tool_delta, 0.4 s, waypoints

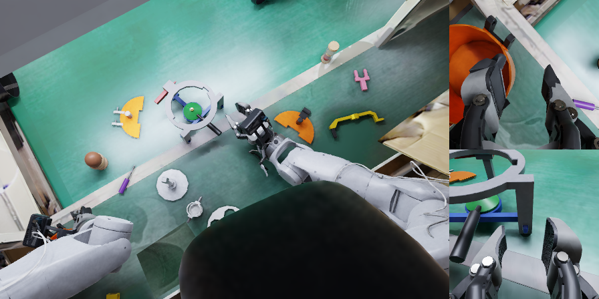R 23 970 306, -74 10 67, 67 0 74, 39. L -387 902 -12, -64 75 15, 20 -2 98, 35. Camera 1037, 0 98 19, 100 0 0

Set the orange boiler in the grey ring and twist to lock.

R500500500500500500501 L484481503504495499499
